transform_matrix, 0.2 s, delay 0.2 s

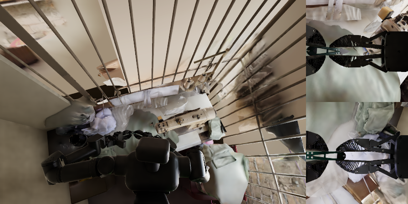R 231 147 174, 34 81 -48, 87 -7 50, 17. L 225 191 190, 36 -59 -72, -87 7 -50, 17. Camera 42 9 1454, 35 -1 -94, 2 -100 1
right matrix: -0.367 0.866 0.339 0.231 0.584 -0.069 0.809 0.147 0.724 0.495 -0.480 0.174; gripper: 0.017
left matrix: -0.344 -0.866 0.364 0.225 -0.801 0.069 -0.594 0.191 0.489 -0.496 -0.718 0.190; gripper: 0.017

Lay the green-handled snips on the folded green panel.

right matrix: -0.366 0.867 0.339 0.231 0.583 -0.070 0.810 0.147 0.725 0.494 -0.479 0.174; gripper: 0.042
left matrix: -0.343 -0.865 0.365 0.225 -0.802 0.068 -0.594 0.190 0.489 -0.496 -0.717 0.190; gripper: 0.006
